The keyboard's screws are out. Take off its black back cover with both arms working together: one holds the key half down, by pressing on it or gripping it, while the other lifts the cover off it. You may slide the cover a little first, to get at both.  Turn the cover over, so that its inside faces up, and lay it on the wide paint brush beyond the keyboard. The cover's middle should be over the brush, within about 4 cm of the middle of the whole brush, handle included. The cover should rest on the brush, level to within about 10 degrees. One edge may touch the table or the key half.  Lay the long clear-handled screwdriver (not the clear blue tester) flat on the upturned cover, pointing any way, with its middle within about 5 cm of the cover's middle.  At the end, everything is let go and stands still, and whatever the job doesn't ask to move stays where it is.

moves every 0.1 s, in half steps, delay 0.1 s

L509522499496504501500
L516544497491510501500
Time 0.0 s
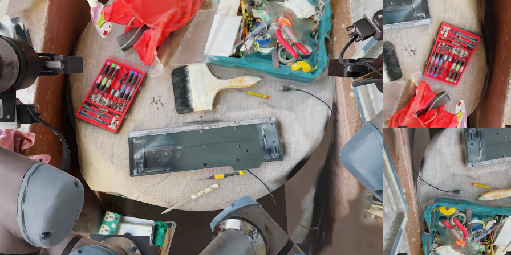C572 R571638321504588547400500509088 L433638327502588548400499504087

L531588496485520501495
L544624494478528503495
L558660492472536503490
L567684489467540504490
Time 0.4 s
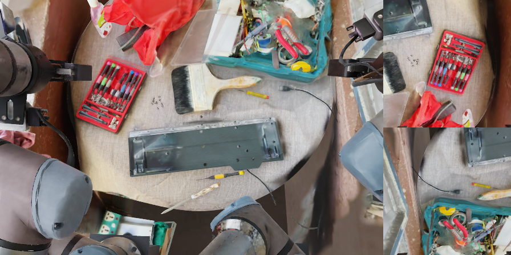C572 R571638321504588547400500509088 L437649327505591542401499513083

L572700488465544503490
L574708487463546504491
L577712486463546504491
L577714486463548504492
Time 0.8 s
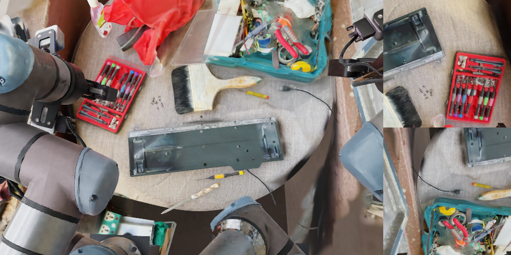C572 R571638321504588547400500509088 L445673326509596526405501531074

L577714484463548504491
L575714483463548504492
L573708485463546504492
L571702484465544505492
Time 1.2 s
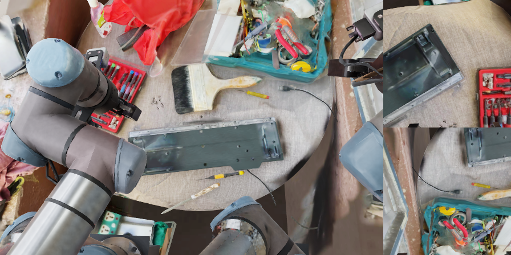C572 R571638321504588547400500509088 L455699324511599509413505549065

L560688486470536502494
L549674487476530502495
L531650489483520501500
L520632492489514501500
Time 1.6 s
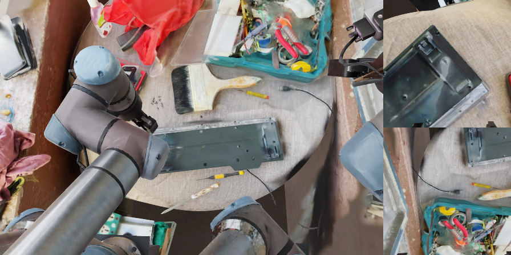C572 R571638321504588547400500509088 L462721323510599495421511560060

L510602495494508500500
L505580498
L503552499
L501532498
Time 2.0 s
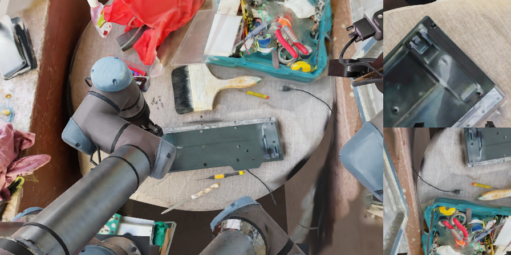C572 R571638321504588547400500509088 L463733323510599493423512563059

L501518498
L501508498
L501504498
hold
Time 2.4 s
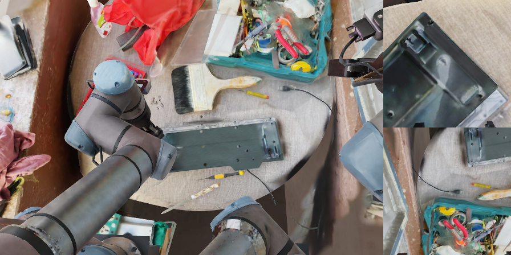C572 R571638321504588547400500509088 L463735323510599492423512563059

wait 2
L500504500
L500506500
L500506500
L500508500
L500506500
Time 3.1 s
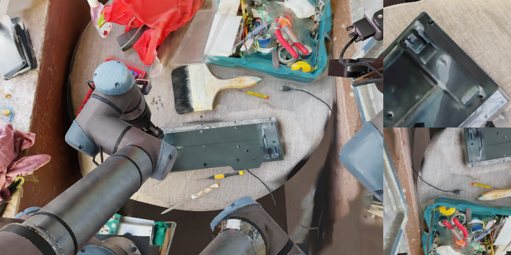C572 R571638321504588547400500509088 L463736322510599492423512563059

L500506500
L500506500
L500506500
L500508500
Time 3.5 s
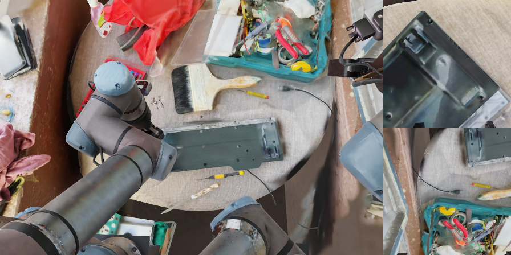C572 R571638321504588547400500509088 L463736322510599492423512563059

L500508500
L500508500
L500508500
L500508500
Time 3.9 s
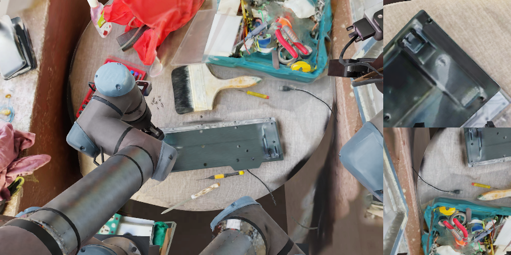C572 R571638321504588547400500509088 L463737322510599492423512563059

L500506500
L500506500
L500506500
L500506500
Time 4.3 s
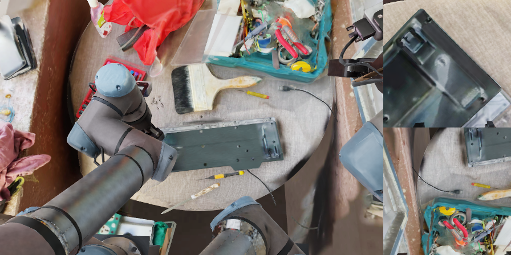C572 R571638321504588547400500509088 L463738322510599492423512563059

L500508500
L500506500
L500506500
L499504502
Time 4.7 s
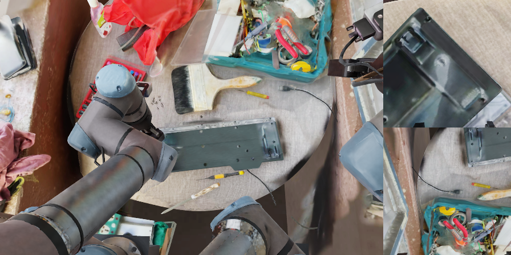C572 R571638321504588547400500509088 L463739322510599492423512563059

L499504502
L499504502
L500504500
L500504500
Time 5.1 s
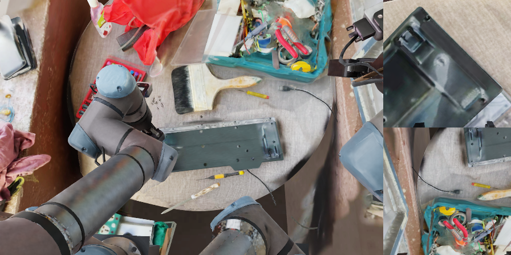C572 R571638321504588547400500509088 L463739322510599492423512563059

L500504500
L500504500
L500504500
L500504500
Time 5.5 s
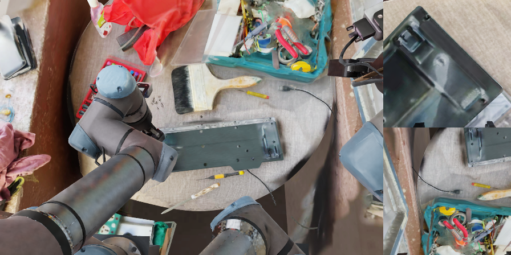C572 R571638321504588547400500509088 L463740322510599492423512563059

L500504500
L500506500
L500506500
L500506500
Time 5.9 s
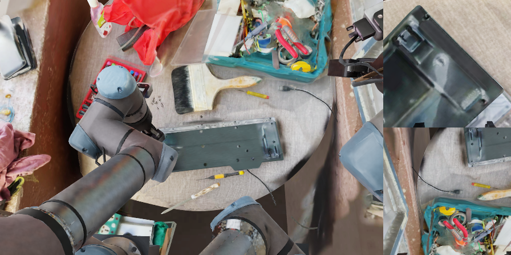C572 R571638321504588547400500509088 L463741322510599492423512563059

L500504500
L499504502
L499504502
L499504502
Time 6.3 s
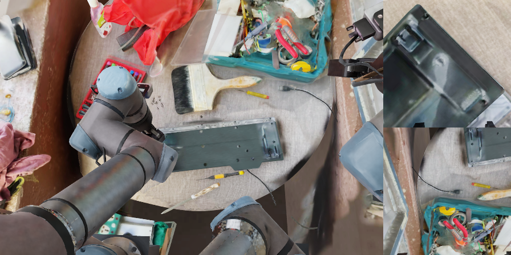C572 R571638321504588547400500509088 L463741322510599492423512563059

L500504500
L500500500
hold
L498498499
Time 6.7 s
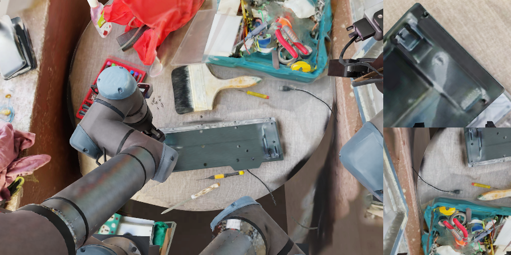C572 R571638321504588547400500509088 L463741323510599492423512563060

L498496499
L498494499
L500492500
L499492502
L501494503
L501496503
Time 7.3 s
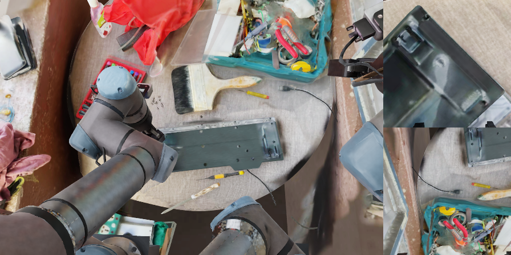C572 R571638321504588547400500509088 L463741322510599492423513563060

L501496503
L501498503
R496508501496506499500 L502496494499500497500
R490518503492510497500 L501496484496500494500
R484532505487518495500 L503496472496500494500
R479544506481524494500 L503496461
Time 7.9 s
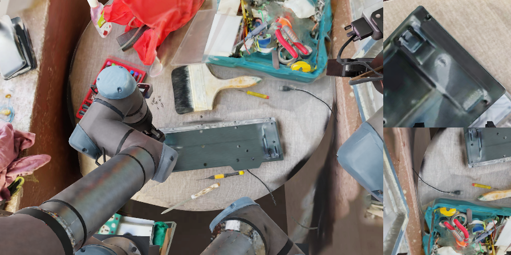C572 R570639322506589545401501511088 L463740321511599491423514563060

R470560507474534489492 L503498459
R463570509470540488492 L503498461
R459580509465546484488 L498482474
R454584510463550483488 L496464486
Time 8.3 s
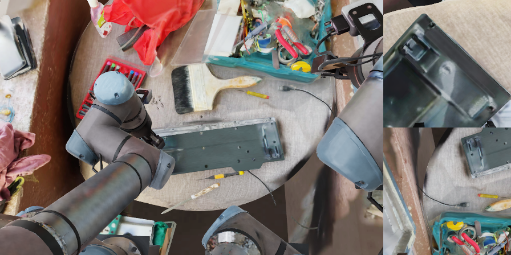C572 R567646322515593533403507525082 L464740317512599490424516563060

R452588511462552483489 L483462475
R452588511462554483491 L472464463
R450588510462554481490 L456474438
R450588510460554480491 L441486414
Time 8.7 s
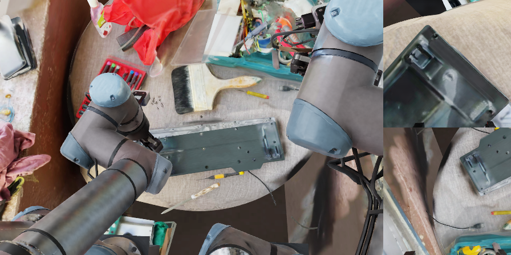C572 R561657323526596513412518543072 L462736313512599490424516563060

R450588510460552480490 L436492408
R450588510460552482492 L438496409
R448588510460552482490 L448502423
R448588510460552482491 L458506437
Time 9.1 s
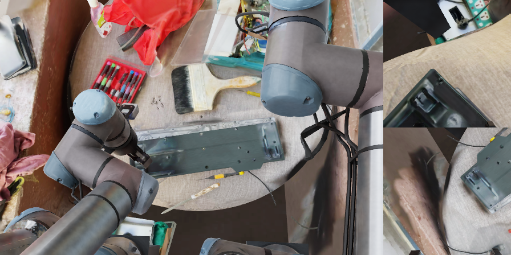C572 R555668325533594490425533557064 L454735302512599490424516563060

R448588510460554482490 L471516456
R448588510460554482491 L481524470
R448588510460554482490 L489526483
R448588510460554482491 L496526492
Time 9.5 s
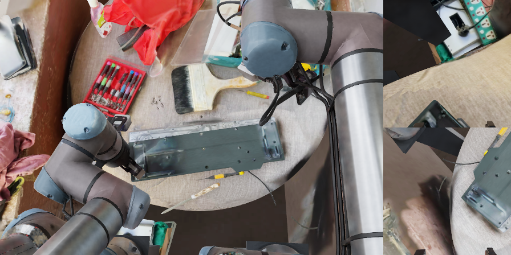C572 R549679326535588467442548566055 L451737297512599490424516563060

R446588511460552482490 L505520498
R446588511460552482492 L513512500
R446588511460552482491 L527508503
R446588511460554482492 L539504505
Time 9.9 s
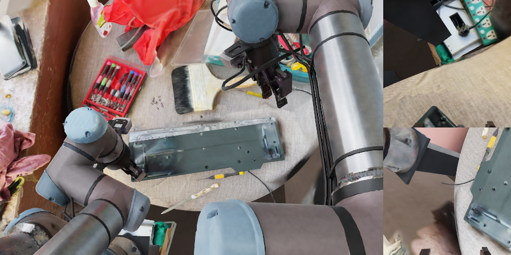C572 R543690327531578445461563567046 L452739297512599490424516563060

R444590510460554482490 L549502506
R444592510459554484492 L555500506
R442598510463550485491 L553498505
R439604511465546486492 L551498507
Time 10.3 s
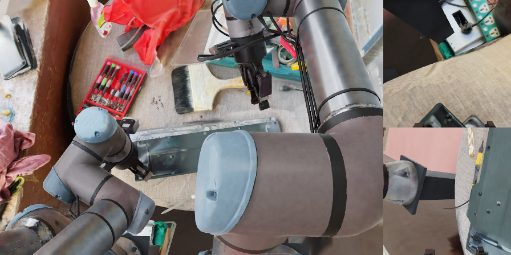C572 R536701328522565427480576562038 L457739297512599490424516562060

R442606510472536488495 L532490505505500504500
R447606507480528491500 L515482501508500507500
R452598505487518494500 L500484500511500512500
R456590504492510497500 L492486497512500515500
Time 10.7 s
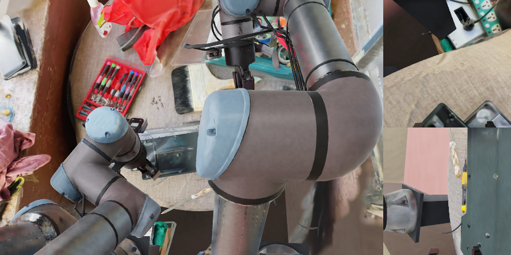C572 R529713329513556418492583555033 L461738298510599492423513563060

R465578503496506499500 L487494494513500517500
R470568502 L486498493515500518500
R477554500 L487500494515500518500
R481544500 L489500494514500515500
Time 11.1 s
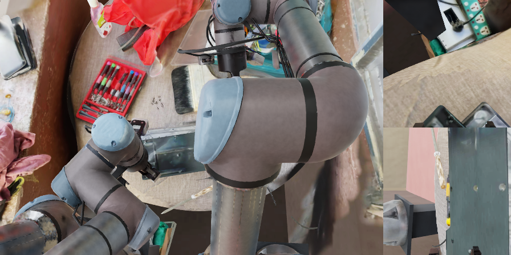C572 R525722330511555417494584554033 L460738297503600497423504563060

R487530500 L492500497509498511500
R492520499 L494500498506498506500
R496512499
R496506499
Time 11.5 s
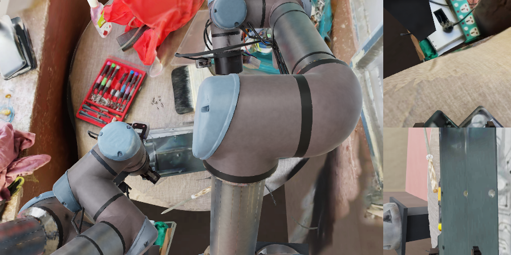C572 R524725330511555417494584554033 L459738296499600501422498563060

R498504499
hold
hold
hold
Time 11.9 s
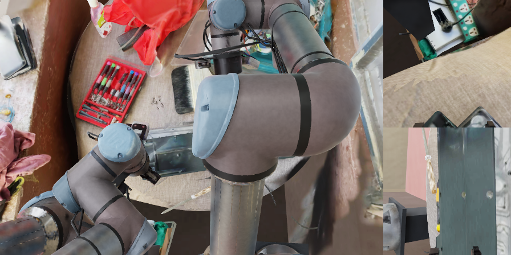C572 R523726330511554417494584554033 L459738296499600502422498563060

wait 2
L503504503
L507506504499502497500
L507510504
L507512504
L505514504
L502514501
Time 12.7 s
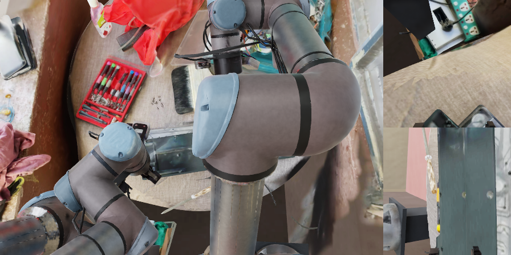C572 R523726330511554417494584554033 L459739297499600501423499563060

L502512501
L500512500
L500508500
L500506500
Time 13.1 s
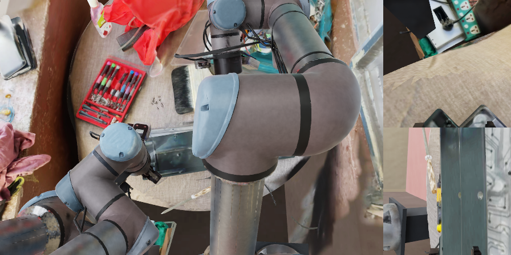C572 R523726330511554417494584554033 L460740297500600501423499563060

hold
hold
hold
hold
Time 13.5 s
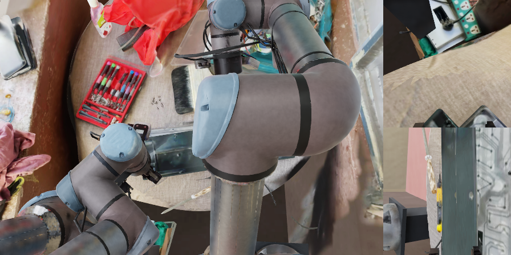C572 R523726330511554417494584554033 L460741297500600501423499563060

hold
hold
hold
hold
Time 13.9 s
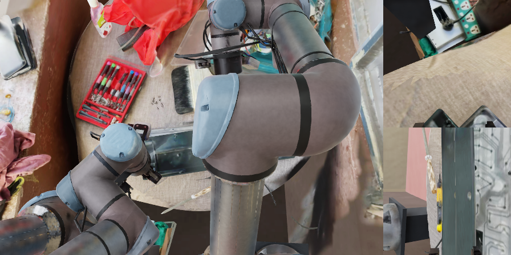C572 R523726330511554417494584554033 L460741297500600501423499563060

hold
L500502500
hold
hold
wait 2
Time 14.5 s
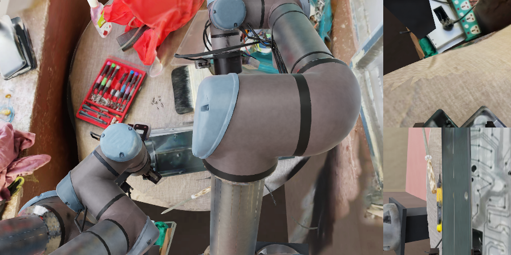C572 R523726330511554417494584554033 L460741297500600501423499563060

hold
hold
hold
L500502500
hold
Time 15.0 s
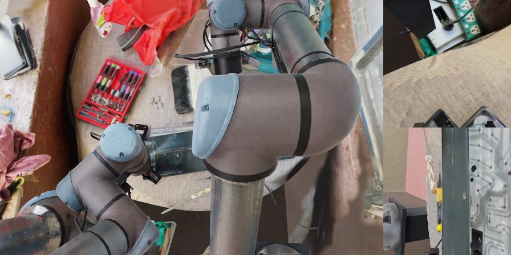C572 R523726330511554417494584554033 L460741297500600501423499563060

hold
hold
hold
R503506492494498498500
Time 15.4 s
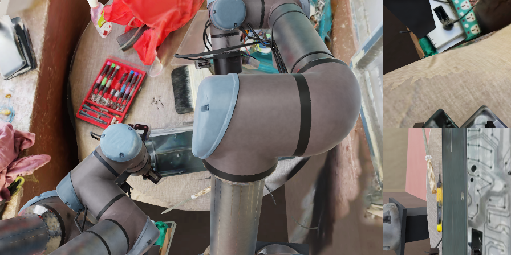C572 R523726330511555417494584554033 L460741297500600501423499563060

R505514485489498496500
R508520475487496495500
R510526465487496495500
R510528459491498497500
R507530454492498497500
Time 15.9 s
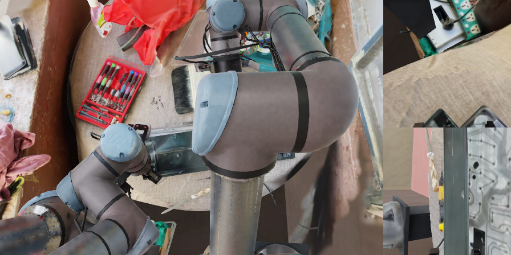C572 R524728327513550415495586550033 L460741297500600501423499563060

R507528456
R505524460
R505516472
R504510482
